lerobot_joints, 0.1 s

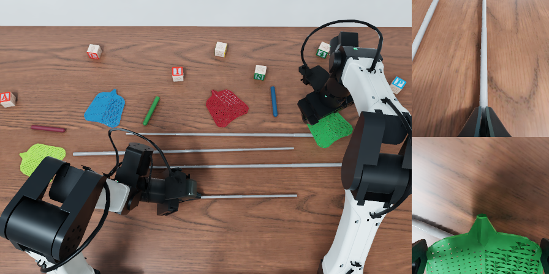R joints -5 127 102 -60 -2 -34, 442 -294 62, 7 2 -100, 47 -88 1, 87. L joints -21 106 28 20 54 53, 229 27 22, 2 -86 -52, -100 -2 0, 6. Camera 3 -16 893, 41 2 -91, 1 -100 -2
{"right_j1.pos": -5.4, "right_j2.pos": 127.3, "right_j3.pos": 101.5, "right_j4.pos": -60.1, "right_j5.pos": -1.7, "right_j6.pos": -34.4, "right_grip.pos": 95, "left_j1.pos": -20.9, "left_j2.pos": 106.3, "left_j3.pos": 27.7, "left_j4.pos": 20.0, "left_j5.pos": 54.1, "left_j6.pos": 52.7, "left_grip.pos": 7}

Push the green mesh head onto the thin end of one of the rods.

{"right_j1.pos": -5.6, "right_j2.pos": 121.2, "right_j3.pos": 90.5, "right_j4.pos": -56.1, "right_j5.pos": -3.7, "right_j6.pos": -49.6, "right_grip.pos": 90, "left_j1.pos": -20.9, "left_j2.pos": 105.3, "left_j3.pos": 27.5, "left_j4.pos": 20.2, "left_j5.pos": 54.6, "left_j6.pos": 52.3, "left_grip.pos": 2}
